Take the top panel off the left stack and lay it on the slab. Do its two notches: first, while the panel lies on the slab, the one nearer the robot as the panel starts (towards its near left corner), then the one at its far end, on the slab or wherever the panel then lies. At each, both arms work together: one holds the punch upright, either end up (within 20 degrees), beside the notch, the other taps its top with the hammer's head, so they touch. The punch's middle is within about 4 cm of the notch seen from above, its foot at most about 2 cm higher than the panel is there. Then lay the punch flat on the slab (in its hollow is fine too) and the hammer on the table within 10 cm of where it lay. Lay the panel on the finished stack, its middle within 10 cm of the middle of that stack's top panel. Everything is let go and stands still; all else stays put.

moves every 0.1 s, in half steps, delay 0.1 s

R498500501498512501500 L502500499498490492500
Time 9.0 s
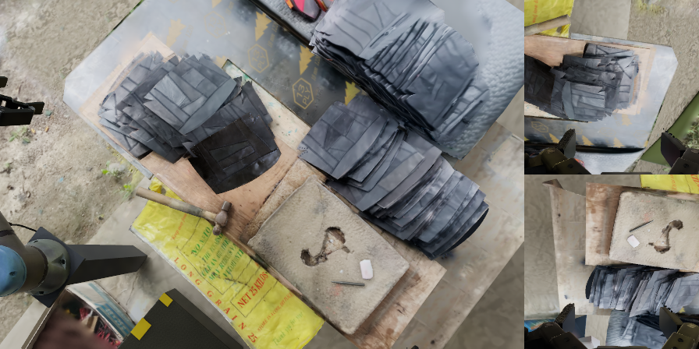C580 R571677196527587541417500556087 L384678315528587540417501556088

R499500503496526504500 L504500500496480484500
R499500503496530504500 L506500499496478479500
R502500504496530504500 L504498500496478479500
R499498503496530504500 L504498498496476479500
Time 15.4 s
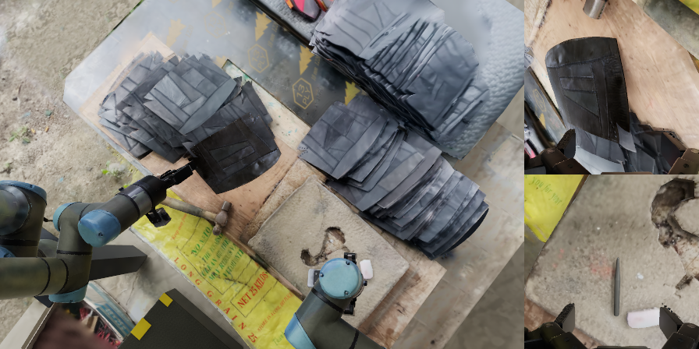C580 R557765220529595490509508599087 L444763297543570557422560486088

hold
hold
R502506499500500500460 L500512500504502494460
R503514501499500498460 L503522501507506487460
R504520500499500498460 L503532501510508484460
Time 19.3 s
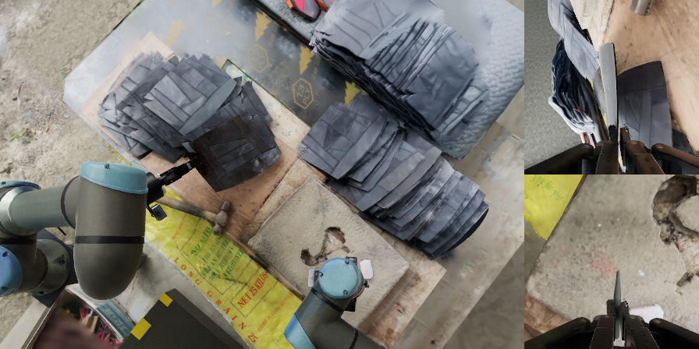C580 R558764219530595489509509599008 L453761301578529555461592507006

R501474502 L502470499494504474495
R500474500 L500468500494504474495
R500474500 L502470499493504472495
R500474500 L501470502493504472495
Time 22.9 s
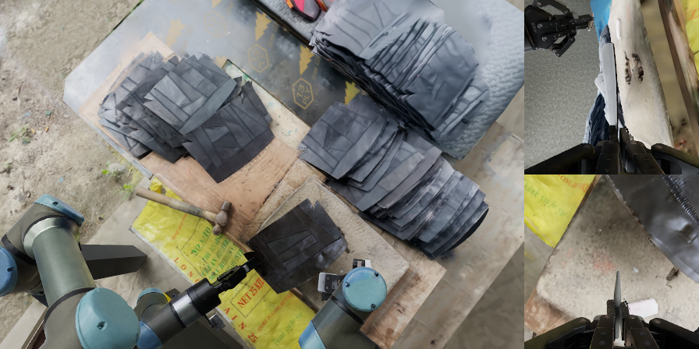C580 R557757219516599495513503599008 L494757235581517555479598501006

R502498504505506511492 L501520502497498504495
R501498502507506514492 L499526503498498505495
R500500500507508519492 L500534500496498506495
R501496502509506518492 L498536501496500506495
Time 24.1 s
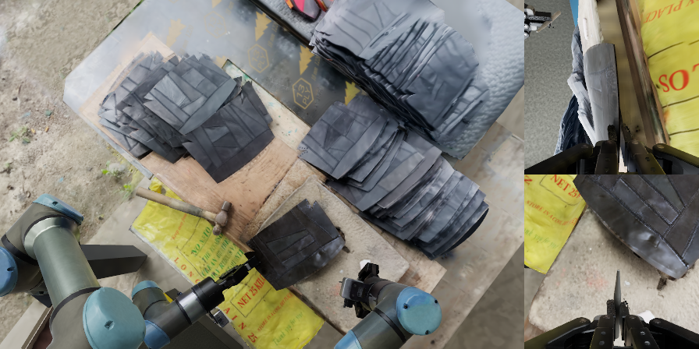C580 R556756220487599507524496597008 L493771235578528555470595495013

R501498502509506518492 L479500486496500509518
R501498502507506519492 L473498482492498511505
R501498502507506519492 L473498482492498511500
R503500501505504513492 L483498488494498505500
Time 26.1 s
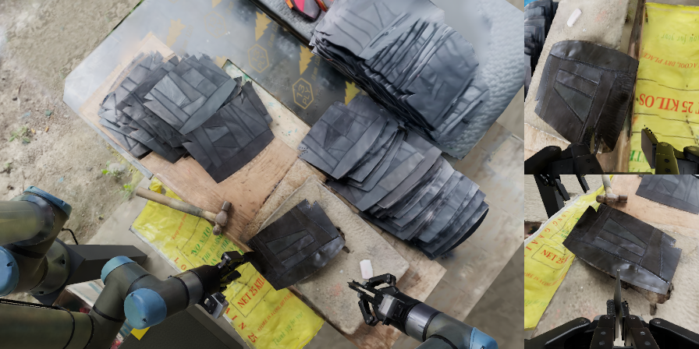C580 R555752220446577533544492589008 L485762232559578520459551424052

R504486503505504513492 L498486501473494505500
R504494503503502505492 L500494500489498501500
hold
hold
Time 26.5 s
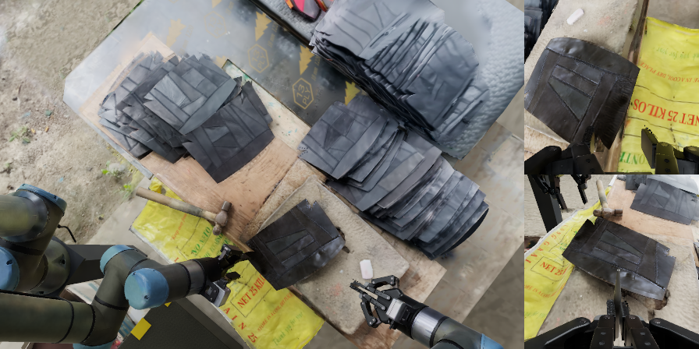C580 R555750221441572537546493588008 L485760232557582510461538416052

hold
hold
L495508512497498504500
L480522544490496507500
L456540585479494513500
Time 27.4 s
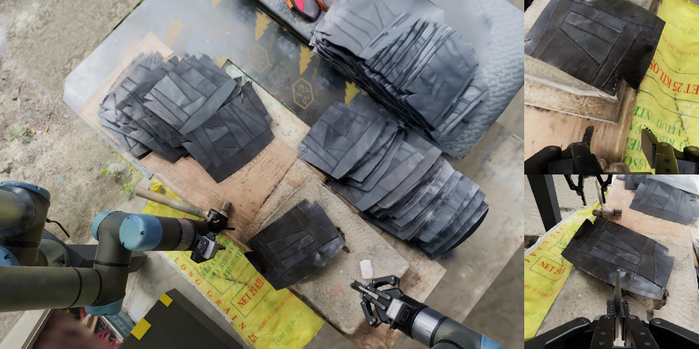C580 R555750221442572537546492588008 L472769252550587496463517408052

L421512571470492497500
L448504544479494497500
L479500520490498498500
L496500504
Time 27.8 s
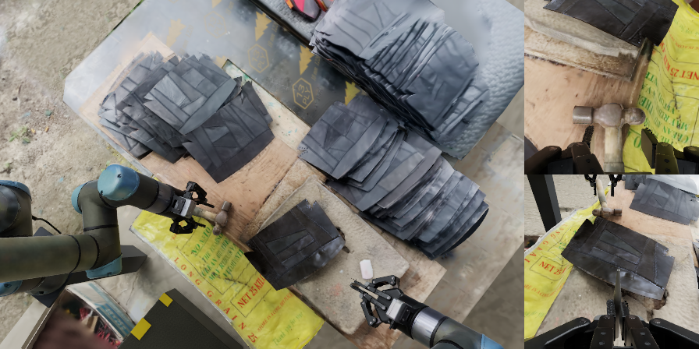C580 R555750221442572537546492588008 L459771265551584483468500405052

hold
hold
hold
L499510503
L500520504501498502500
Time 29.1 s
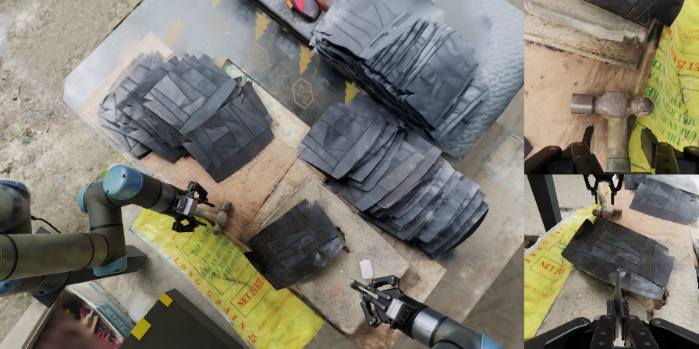C580 R555750221442572537546492588008 L459780266551585483469500405052

L500510500500500500460
L500502500500500500460
L500500500500500500460
L500500500500500500466
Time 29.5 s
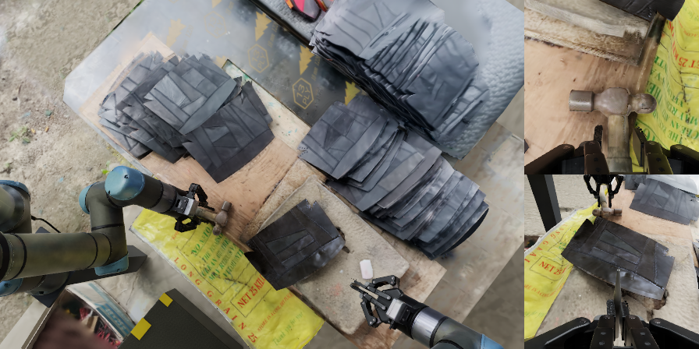C580 R555750221442572537546492588008 L459782266551585483469500405028

L500500500500500500478
L500500500500500500478
L500500500500500500478
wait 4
L500488500
L500476500
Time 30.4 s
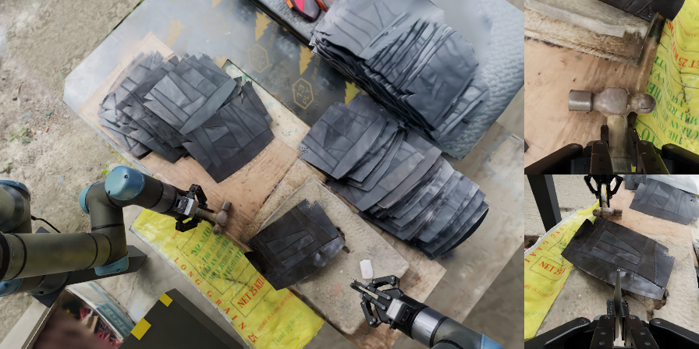C580 R555750221442572537546492588008 L459782265550585483469500405022

L500466500
L503464501
L503464501
L503464501
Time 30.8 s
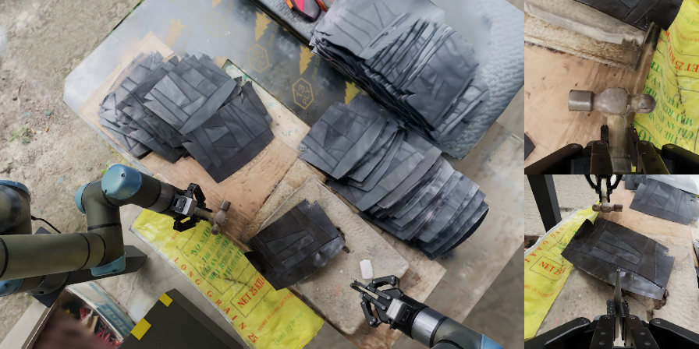C580 R555750221442572537546492588008 L458777265550585483468500405022

L503478501
L503488501
L503498501
hold
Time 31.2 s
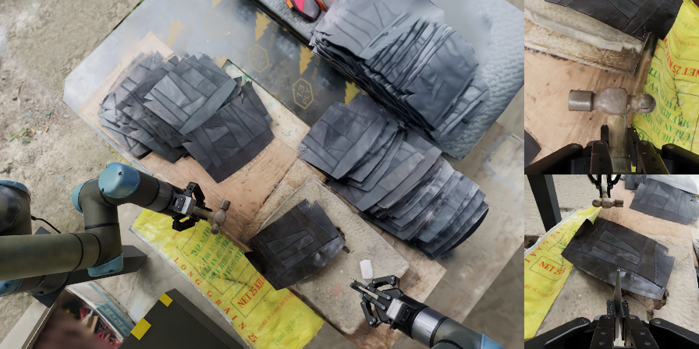C580 R555750221442572537546492588008 L459773266550585483468500405022

hold
L502496499
hold
L510492497
L532476488501500502490
L559450475500500504490
L582420459
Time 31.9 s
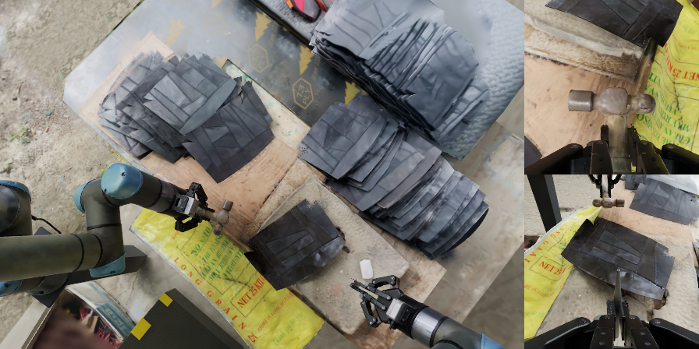C580 R555750221442572537546492588008 L462770264550585483468500405022

L590396448502500504490
L587378438503500505490
L574368434503500505490
L555372436
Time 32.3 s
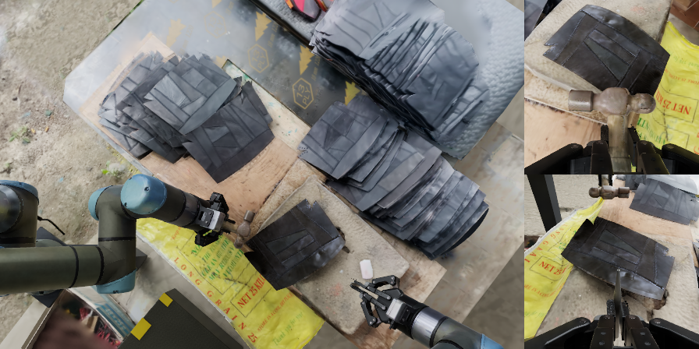C580 R555750221442572537546492588008 L478752255547587484468500405022

L536394446501500502490
L519430466
L507468483
L503490496
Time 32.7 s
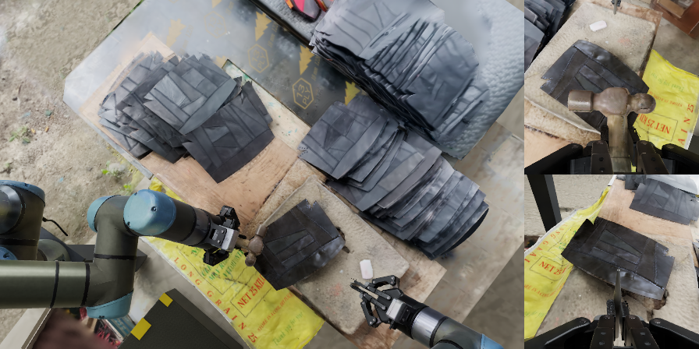C580 R555750221442572537546492588008 L484734246546588484468500405022

hold
hold
hold
hold
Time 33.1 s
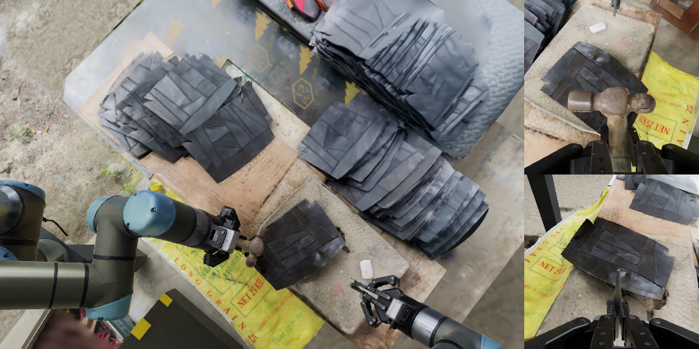C580 R555750221442572537546492588008 L484734246546588484468500405022

R486504512501502502492
R446516543507506510492
R385530583514512520492
R329536604520516530492
R290528599519518538492
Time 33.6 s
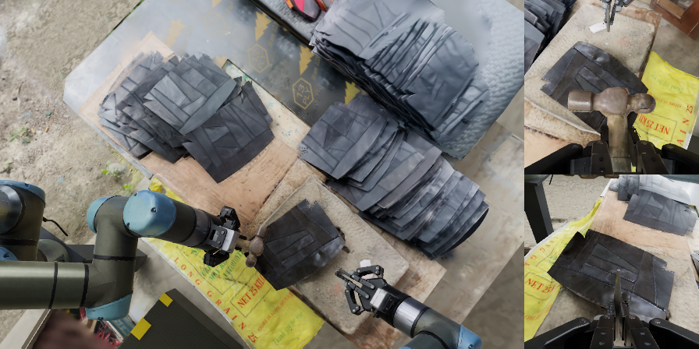C580 R542754230438565544551491585008 L484734246546588485468500405022

R276512575518514545492
R285496545515510544492
R324486519513506538492
R384486505506504526492
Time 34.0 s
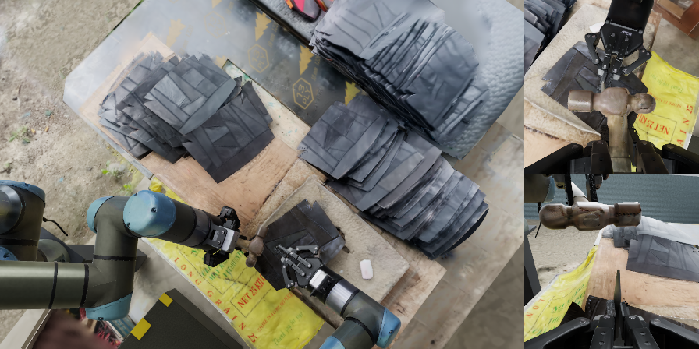C580 R504755243428542556560497580008 L484734246546588485468500405022

R448492499504502512492
R487498500
hold
hold
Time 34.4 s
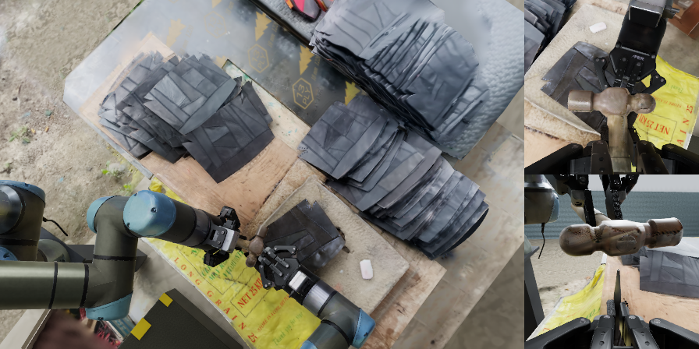C580 R493754243426534558561500579008 L484734246546588485468500405022

hold
R500506500 L498512501
R500512500 L497524504
R500512500 L497524504
R500512500 L497526504
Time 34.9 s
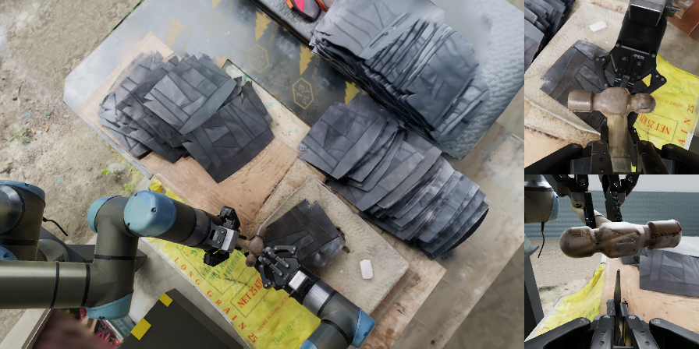C580 R493755243426534558561500579008 L484736246546587485469500405022

R500514500 L496528502
R497512499 L496526502
R497512499 L496524502
R499514498 L499526503
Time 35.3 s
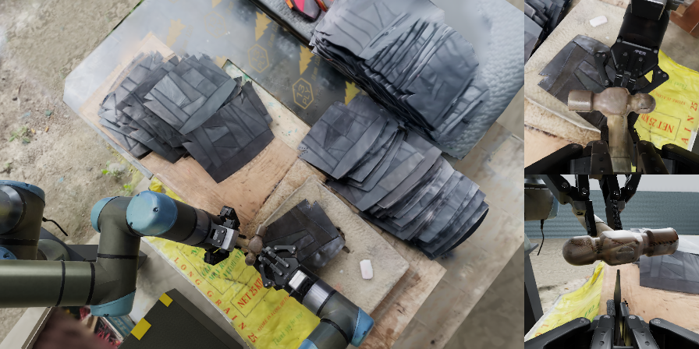C580 R493757243426534558562500579007 L484740247546587485469500405022

R499512498 L496524502
R499506498 L498522501
L498524501
L500526500
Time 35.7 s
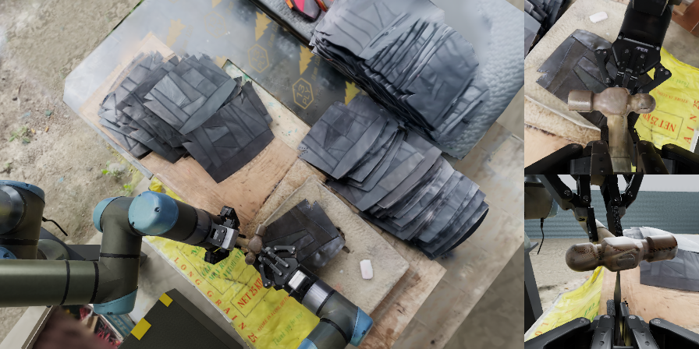C580 R493759243426534558561500579008 L484743247546587485469500405022

L498518501
L497512499
L497500499
L497494499
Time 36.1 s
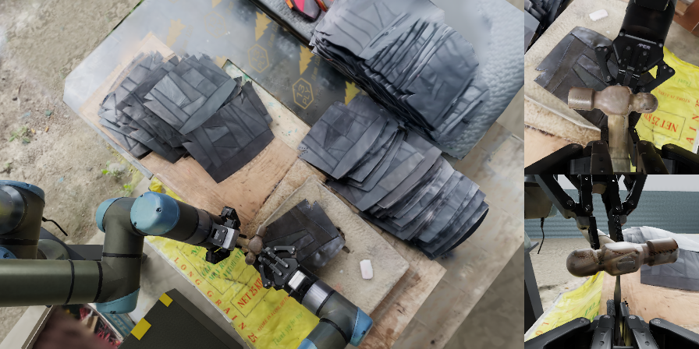C580 R493759243426534558561500579008 L484745247546587485469500405022

L497488499
L500486500
R500492500 L500478500
R500484500 L500472500
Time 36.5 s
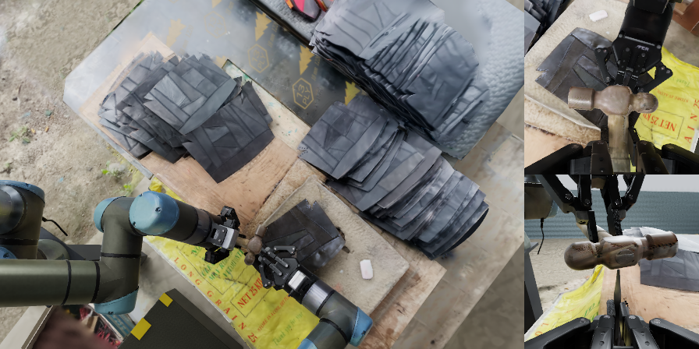C580 R493759243426534558562500579008 L484743247546588485469500405022

R500486500 L500478500
R502484504 L500480500
R504482503 L500478500
R504484503 L500480500
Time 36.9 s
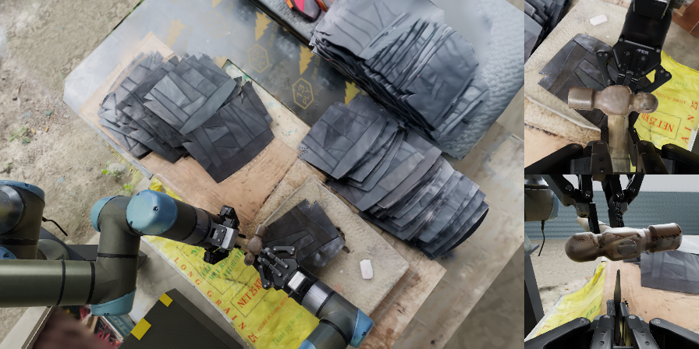C580 R493757243426534558562500579008 L484739247546588485469500405022

R503492501 L500492500
R504498503
R504498503
R502498504
R502498504
hold
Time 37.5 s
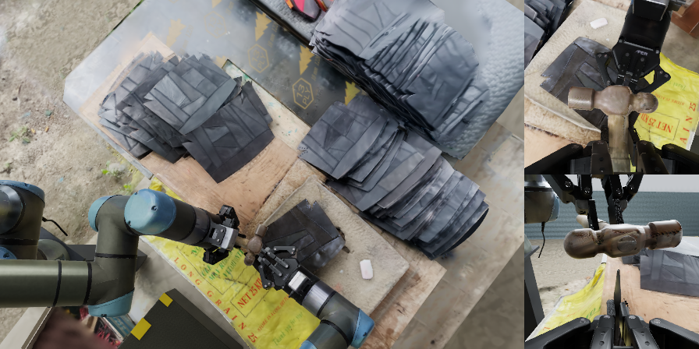C580 R493755243426534558562500579008 L484737247546588485468500405022

hold
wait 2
R515500512
R557500543
R608504582
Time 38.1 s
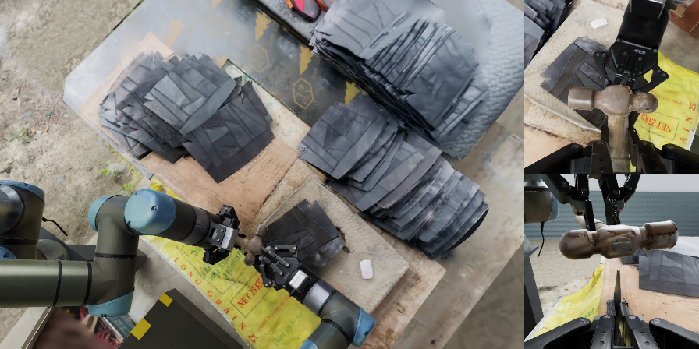C580 R495755245426534558561500579008 L484737247546588485468500405022

R647510610
R655518612
R638520596
R594518562
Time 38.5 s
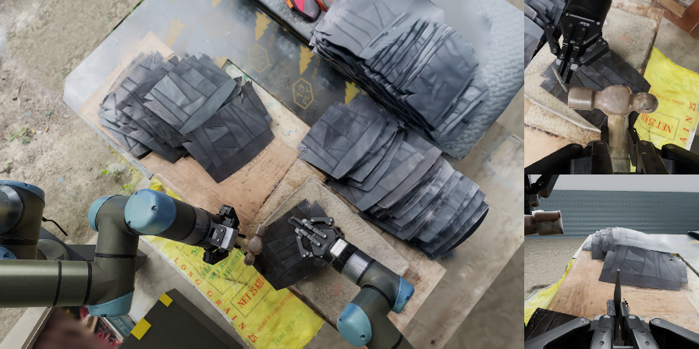C580 R520757263426534558561500579008 L484737247546588485468500405022

R543510528
R510504506
hold
hold
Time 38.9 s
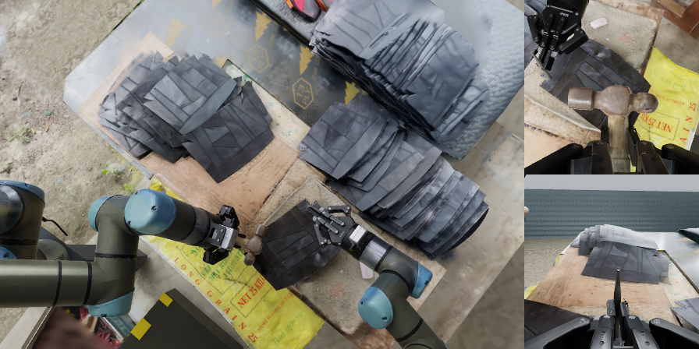C580 R528759269426534558561500579008 L484737247546588485468500405022

hold
L517498507
L560494530
L615492563
L651500596
L656514614499500498490
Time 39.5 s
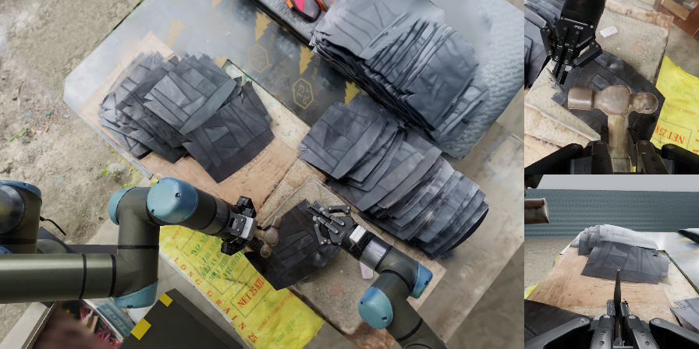C580 R528759269426534558561500579008 L497736254546588485468500405022

L634522611
L588520581498500496490
L539510538
L509502509
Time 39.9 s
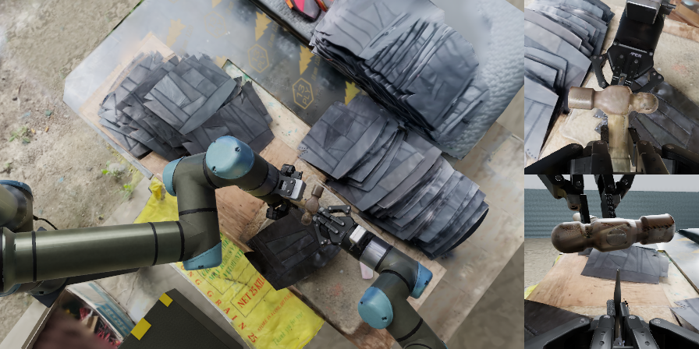C580 R528759269426534558561500579008 L519740272547587484469499405022

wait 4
R500504500 L500510500
R500508500 L497520504
R500512500 L496528504
R500512500 L494528505
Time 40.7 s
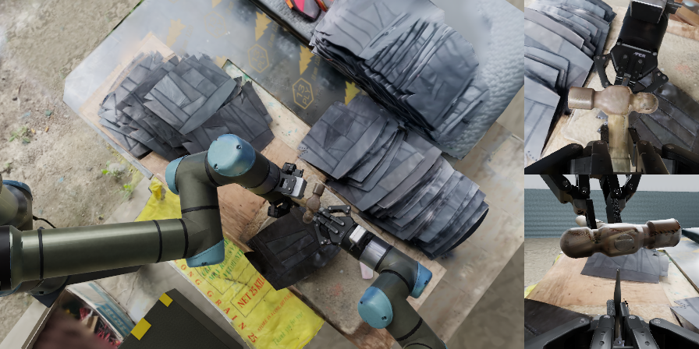C580 R529759269426534558561500579008 L519742273548586484468500405022

R499512498 L496530504
R499512498 L497530504
R499508498 L499530503
L498530501
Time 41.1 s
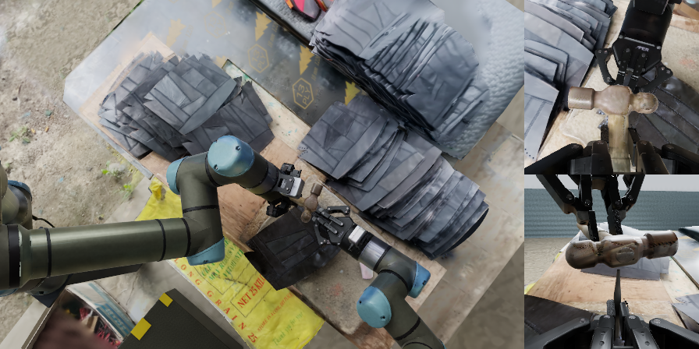C580 R528761269426534558561500579008 L519747273548586484468500405022

L498522501
L498514501
L498498501
L498486501
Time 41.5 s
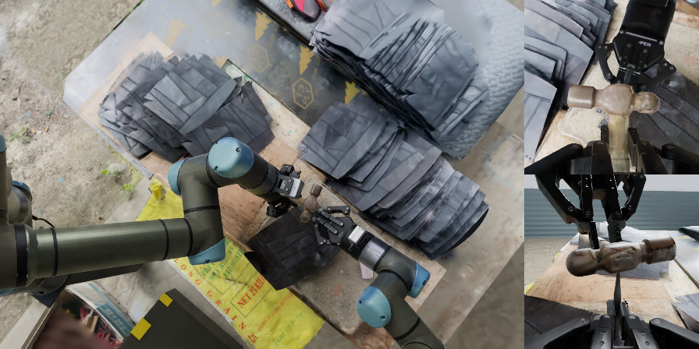C580 R528762269426534558561500579008 L519749273548586484468500405022

L498480501
R500492500 L500472500
R500484500 L500468500
R500484500 L500476500
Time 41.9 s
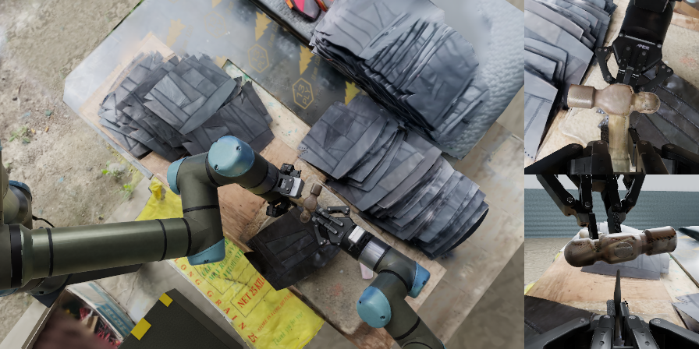C580 R528761269426534558561500579008 L518746273547587484468499405022

R501482502 L500476500
R502480504 L500474500
R502482504 L500476500
R504480503 L501474502
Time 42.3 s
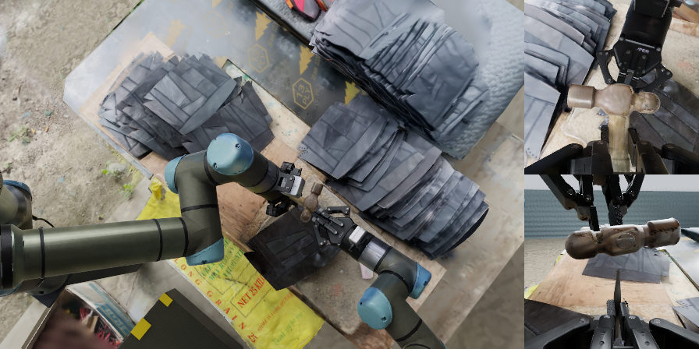C580 R528759269426534558561500579008 L518742273547587484468499405022

R504478503 L500472500
R504480503 L500474500
R504490504 L500488500
R504494504
